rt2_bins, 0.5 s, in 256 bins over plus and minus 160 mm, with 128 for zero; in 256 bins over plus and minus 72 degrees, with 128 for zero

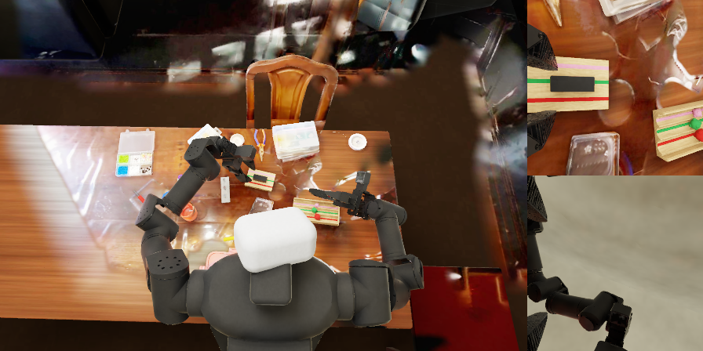R 346 -159 256, 10 86 50, 36 44 -82, 92. L 471 76 77, -13 -49 -86, -97 24 1, 44. Camera -5 8 1345, 35 1 -94, 2 -100 -1

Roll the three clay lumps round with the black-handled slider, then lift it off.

0 128 128 128 128 128 128 0 130 150 133 128 128 129 132
